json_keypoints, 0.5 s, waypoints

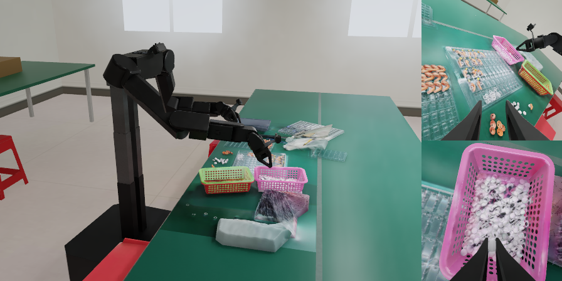R 673 -97 100, 48 20 -85, 40 -92 2, 9. L 404 313 150, 74 -62 -25, -42 -72 55, 29. Camera 989 -1731 815, -32 88 -34, 94 34 0
{"right": {"points": [615.3, -120.1, 202.6, 667.6, -83.3, 100.1, 679.2, -109.8, 100.6]}, "left": {"points": [315.0, 387.7, 180.5, 393.7, 295.5, 163.4, 414.0, 330.7, 136.5]}}

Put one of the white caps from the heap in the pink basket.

{"right": {"points": [623.0, -121.1, 169.7, 678.6, -92.6, 66.5, 685.6, -116.4, 66.7]}, "left": {"points": [315.1, 387.6, 180.6, 393.6, 295.0, 163.9, 414.3, 330.9, 136.4]}}
